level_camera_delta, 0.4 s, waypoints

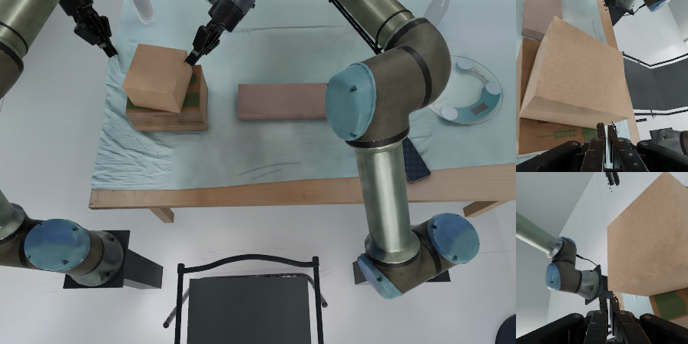R -180 716 618, -64 46 -61, 9 84 54, 6. L -408 728 659, 45 71 -54, -14 -55 -83, 6. Camera 993, -1 92 39, 100 1 0

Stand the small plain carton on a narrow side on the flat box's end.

R498502500500500500540 L500500499499499501540
